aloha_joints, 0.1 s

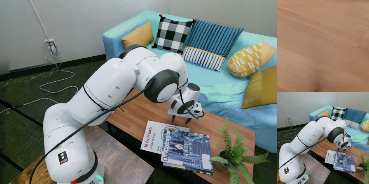R joints -25 48 5 -106 -6 156 3, 568 -208 17, -1 0 -100, 42 -91 -1, 80. Camera -26 -309 887, 55 42 -73, 60 -80 -1
[-0.438, 0.842, 0.087, -1.856, -0.108, 2.721, 0.059, 0.97]

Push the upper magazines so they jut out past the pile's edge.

[-0.451, 0.856, 0.081, -1.870, -0.109, 2.753, 0.047, 0.98]
